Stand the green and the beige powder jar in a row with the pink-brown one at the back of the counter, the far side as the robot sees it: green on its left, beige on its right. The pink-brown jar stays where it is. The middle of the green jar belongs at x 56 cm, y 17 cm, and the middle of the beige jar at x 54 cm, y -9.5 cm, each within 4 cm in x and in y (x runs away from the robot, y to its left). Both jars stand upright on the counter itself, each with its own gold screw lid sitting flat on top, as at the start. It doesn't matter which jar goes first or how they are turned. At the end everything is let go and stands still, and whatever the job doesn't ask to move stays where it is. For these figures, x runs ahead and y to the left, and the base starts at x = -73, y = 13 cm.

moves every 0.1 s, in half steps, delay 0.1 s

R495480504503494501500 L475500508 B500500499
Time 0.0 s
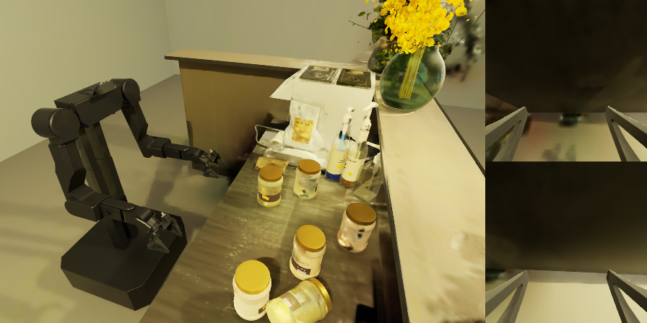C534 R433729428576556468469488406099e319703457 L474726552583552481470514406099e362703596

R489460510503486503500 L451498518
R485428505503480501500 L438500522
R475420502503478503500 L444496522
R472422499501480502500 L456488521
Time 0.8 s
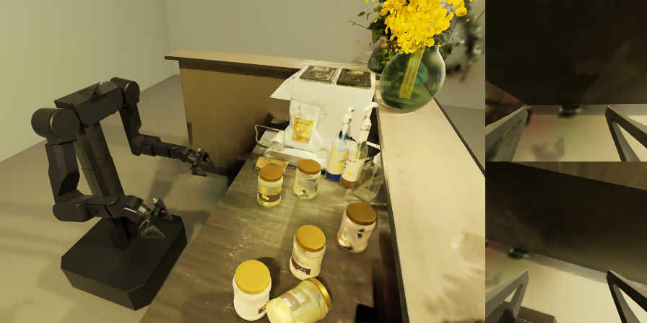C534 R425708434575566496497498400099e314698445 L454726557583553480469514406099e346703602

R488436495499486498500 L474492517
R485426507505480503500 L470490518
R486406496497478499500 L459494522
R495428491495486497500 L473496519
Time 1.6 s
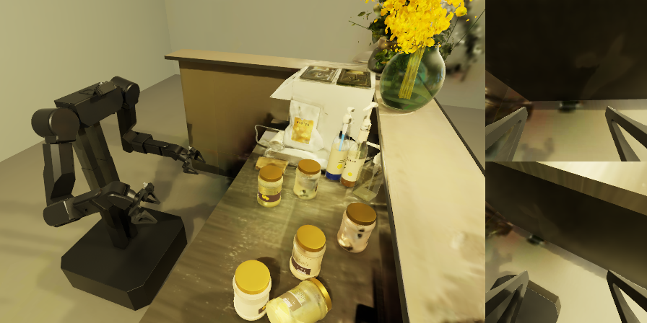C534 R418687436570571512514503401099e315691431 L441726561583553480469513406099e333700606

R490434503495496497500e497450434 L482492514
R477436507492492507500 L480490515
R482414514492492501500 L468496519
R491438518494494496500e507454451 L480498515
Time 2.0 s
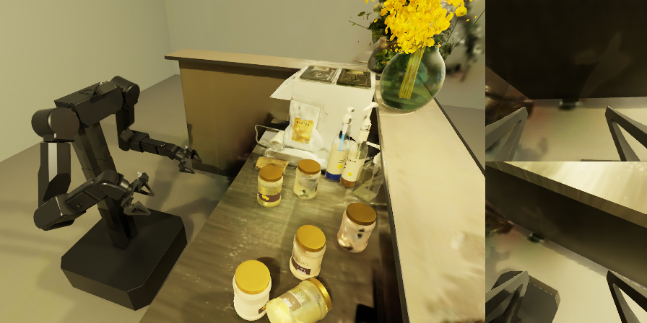C534 R415675436568573512514503401099e316683421 L436726563583552480469514406099e328698608

R489440510493496498500e501440439 L485494513
R473440509490492509500 L485490513
R482412516494492500500 L478494516
R490440516495494497500e506434448 L485496513
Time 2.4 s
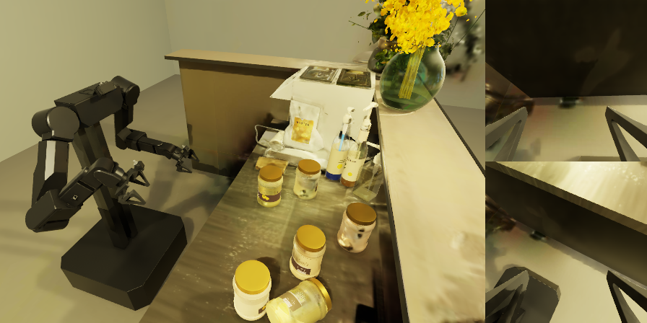C534 R412663438566574513515504401099e318674412 L432726564583552481469514406099e324697609

R485450507490494501500e498424444 L491494511
R478454511494492506500 L495492510
R485444511494492500500 L493494511
R486456509494494500500e500430462 L492496509
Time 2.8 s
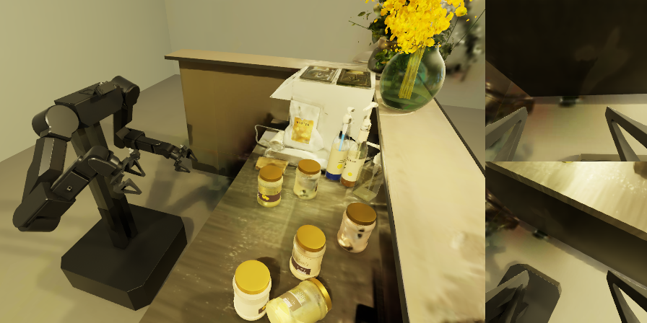C534 R410654439565575513518502402099e320662404 L430726565583552481469514406099e322696610

R487466506494496502500e497434465 L494494508
R489478504492496502500 L498494507
R492482509 L498496507
R493486511e496454480 L498496507
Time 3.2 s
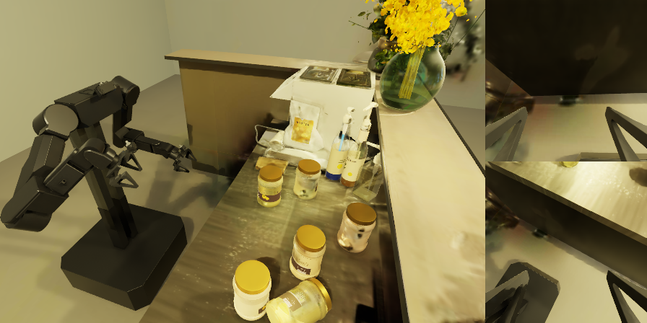C534 R408649439563577512518501402099e319652399 L429726565583552481469514406099e321695610

R492480509e492440475 L498496507
R487480498492498502500 L498496507
R492482507 L500494506
R494484513499496503500e499456485 L499494509
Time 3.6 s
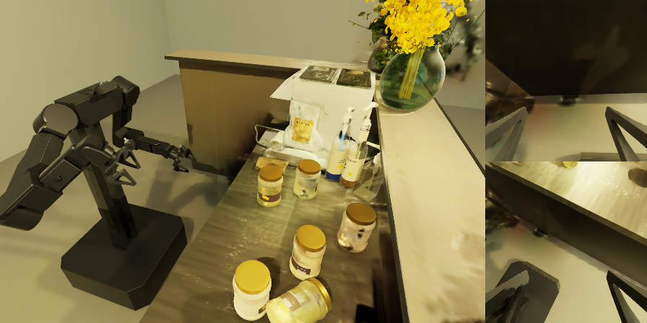C534 R407646439563577512518500402099e318645396 L429726565583552481469514406099e320695610

R494488513e494446483 L501494508
R491490499492496501500 L500496506
R492498502 L501498504
R496500508 L501498504
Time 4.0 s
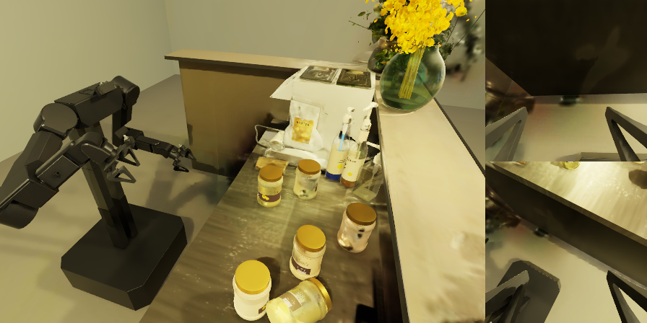C534 R407644440563577513519501402099e318640394 L429726566583552481470514406099e320695610

R496502506 L501498504
R496500506
R495498504
hold
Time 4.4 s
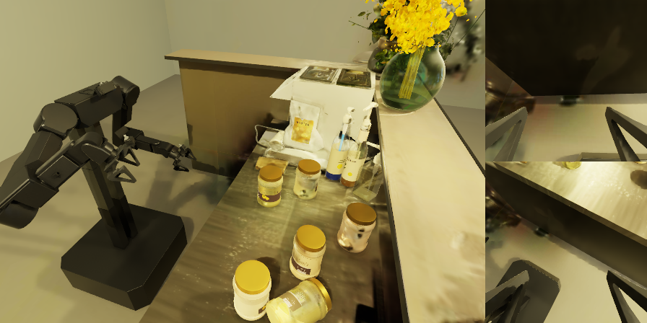C534 R407645441562577513520501402099e318640394 L429725567583552481470514406099e320695611

hold
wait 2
B505499502
B510498505
B515498507
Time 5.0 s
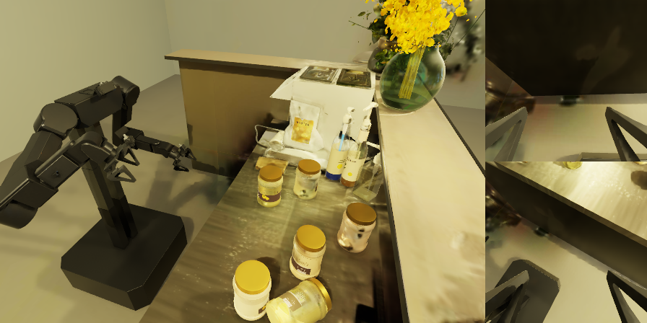C534 R407644440562577513520500402099e319639394 L429725567583552481470514406099e320695611

B518497508
B520496508
B520496509
B520496509
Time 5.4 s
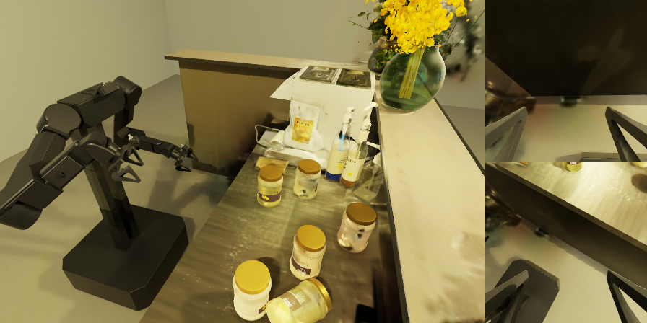C534 R412644440562577514521500402099e324639392 L433725566584552482471514405099e323694609

B521496509
B521496509
B521496509
B521496509
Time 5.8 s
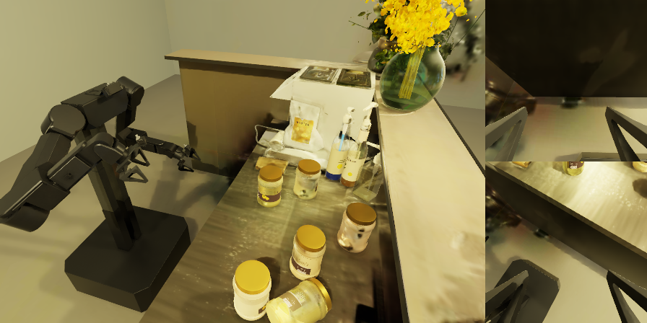C534 R419644440562577515523500403099e331639390 L437725567584552484473514405099e326694607

B520496509
B520496508
B520496508
B520495509
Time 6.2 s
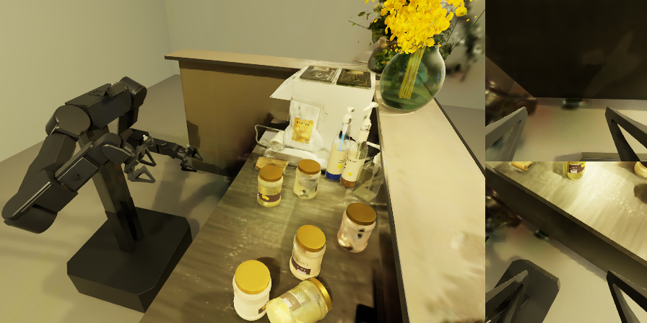C534 R425644439562577516525500403099e339639388 L441725567584552485475514404099e330694605

B520495509
B520495509
B521496509
B521496509
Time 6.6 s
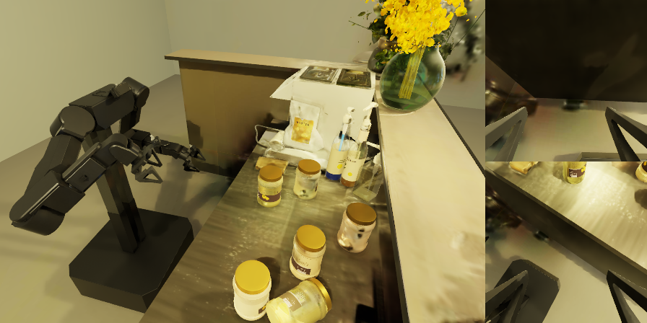C534 R431644439561577517527500404099e346639387 L445725567584552487476514404099e333694603

B521496508
B521496509
B520496508
B520496509
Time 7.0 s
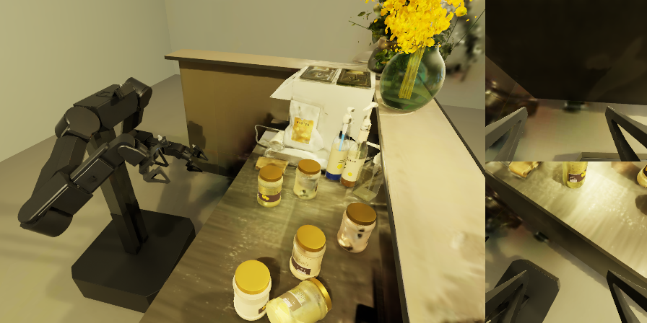C534 R438644439561577518528500404099e353639385 L449725567585552488478514403099e336694601

B520496509
B520496509
B520495509
B520495509
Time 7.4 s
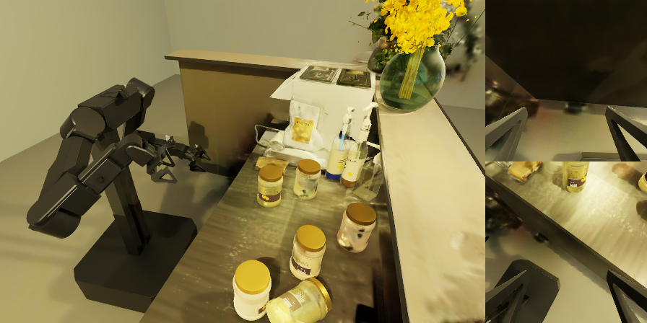C534 R444644439561577519530500405099e360639384 L453725567585552490480514403099e340694600

B520495509
B521496508
B521496508
B521496508
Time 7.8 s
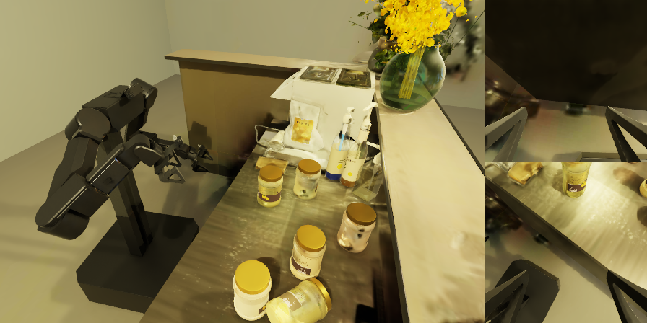C534 R450644439560577520532500405099e368639382 L457725567585552491482514403099e343694598

B520496509
B520496509
B520496509
B520496509
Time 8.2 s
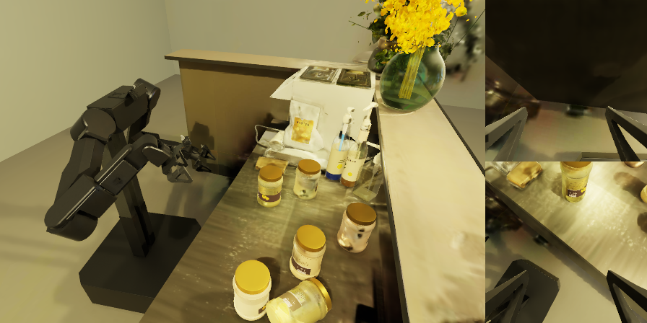C534 R456644439560577521533500406099e375639381 L461725568585552493483514402099e347694596

B520495509
B520495509
B520495509
B520496508
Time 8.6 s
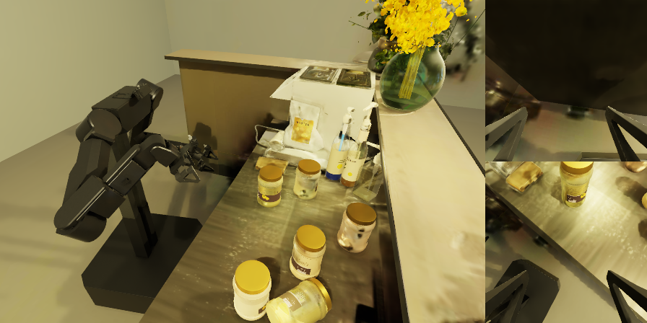C534 R463644440560577523535500406099e382639380 L465725568585552494485514402099e350694594

B521496508
B521496508
B521496509
B521496509
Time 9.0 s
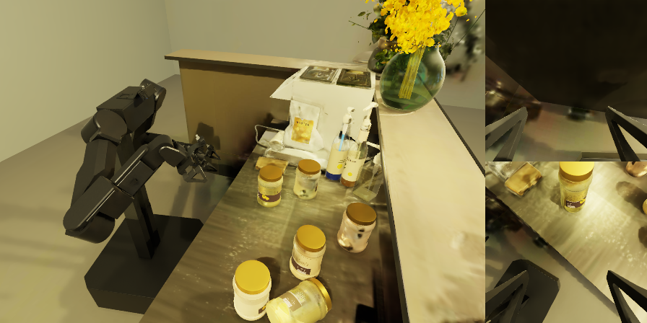C534 R469644440559577524537500407099e389639379 L469725568585552496487514402099e354694593

B520496509
B520496509
B520496509
B520496509
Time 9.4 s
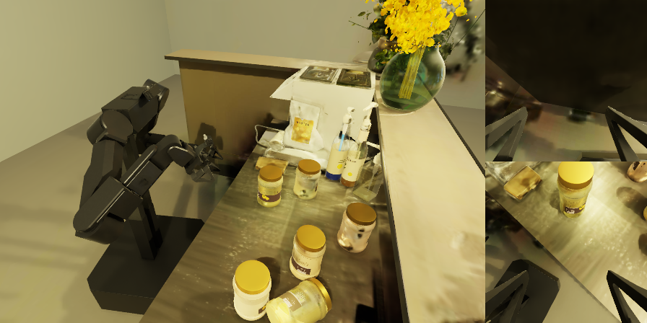C534 R475644441559577525538500408099e397639378 L473725569585552497489514402099e357694591

B520497509
B520497509
B521497508
B521497508
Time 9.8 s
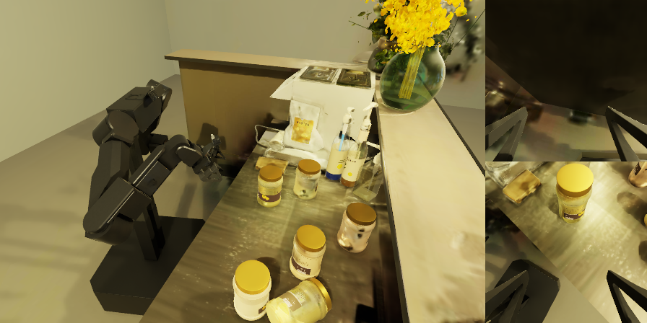C534 R481644441558577526540500408099e404639377 L476725569585552499490514401099e361694590

B521497508
B521497509
B521497509
B521498509
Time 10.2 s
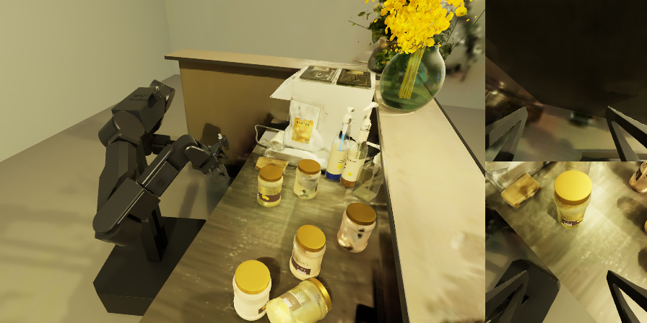C534 R488644442558577527542500409099e411639376 L480725570585552500492514401099e364694588

B520498509
B520498509
B520498509
B521497509
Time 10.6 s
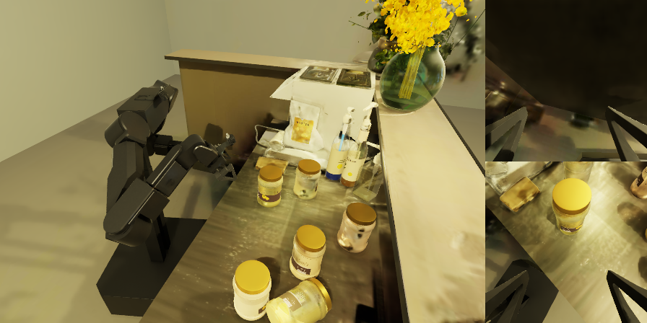C534 R494644443557577528543500410099e419639376 L484725571585552502494514401099e368694587

B521497509
B521497508
B521497508
B521498508
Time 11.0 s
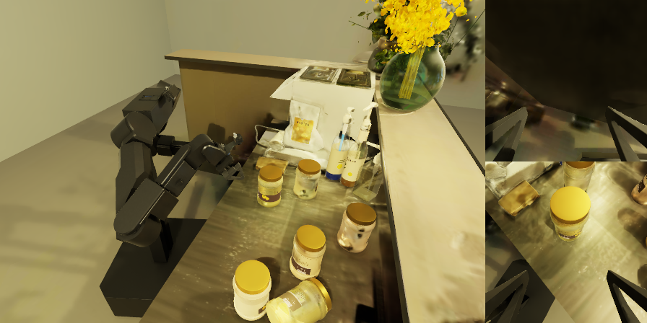C534 R500644444557577529545500411099e426639376 L488725571585552504496514401099e372694586

B521498509
B521498509
B520498509
B520497509
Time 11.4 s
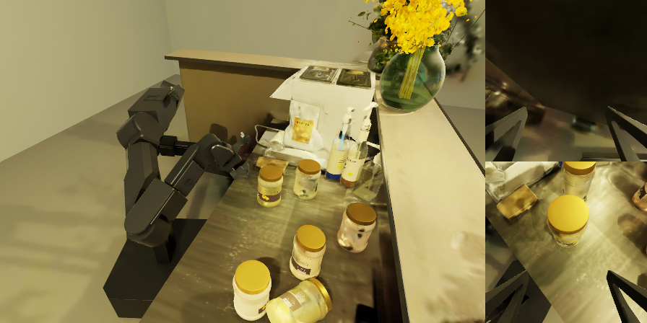C534 R506644445556577530547500411099e434639376 L492725573585552505497514401099e375694585

B520497509
B521497509
B521497509
B521498508
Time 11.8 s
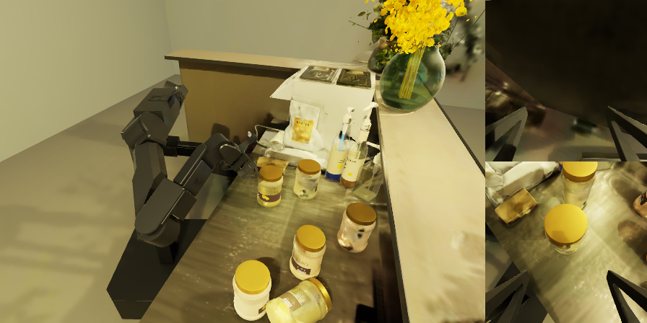C534 R512644446556577531548500412099e441639376 L496725573585552507499514401099e379694583

B521498508
B516499506
B511499504
B506500502
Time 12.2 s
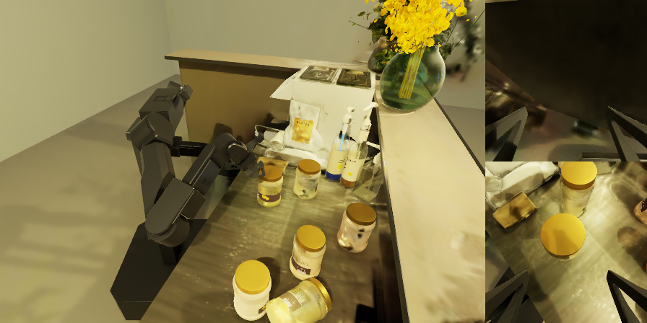C534 R518644447555577532549500413099e447639376 L500725574585552508501514401099e382694583

hold
hold
hold
R508514508
R514526514
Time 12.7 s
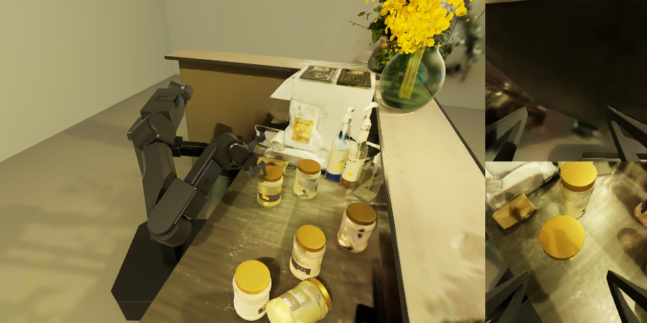C534 R519645447556577531549499413099e449639376 L500725574585552508501514401099e383694583

R520548528e522500508
R526562532e528502510
R518544514498502506500
R522530516
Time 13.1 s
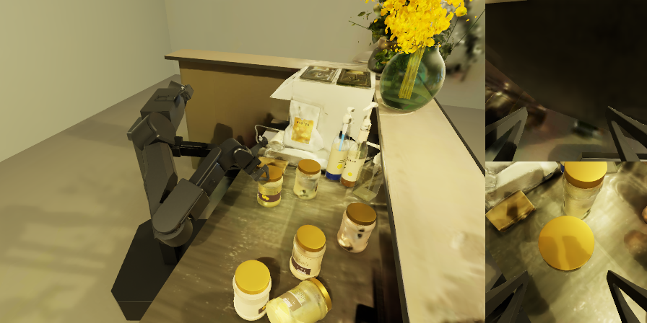C534 R522654452555578531550500413099e452640377 L500725574585552508501514401099e383694583

R530526522e532502514
R524526520e526494508
R522516510
R526510510
